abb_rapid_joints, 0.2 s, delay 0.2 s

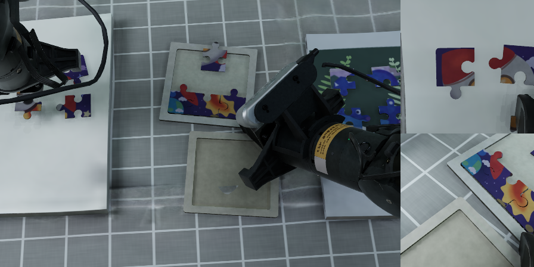R joints 37 113 -37 -17 -31 9, 319 -28 16, 54 55 -64, 71 -70 -1, 0. L joints -13 98 -59 5 37 -21, 362 229 51, 30 2 -95, 7 -100 0, 8. Camera -25 19 711, 43 2 -90, 1 -100 -2
T_ROB_R: MoveAbsJ [36.6,112.7,-36.6,-17.2,-30.7,9.0], vmax, fine, tool0;
T_ROB_R: g_MoveTo 0.0;
T_ROB_L: MoveAbsJ [-13.3,98.0,-59.0,5.2,36.6,-20.6], vmax, fine, tool0;
T_ROB_L: g_MoveTo 7.5;

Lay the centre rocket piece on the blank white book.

T_ROB_L: MoveAbsJ [-13.3,100.1,-58.3,4.8,35.8,-20.9], vmax, fine, tool0;
T_ROB_L: g_MoveTo 1.7;
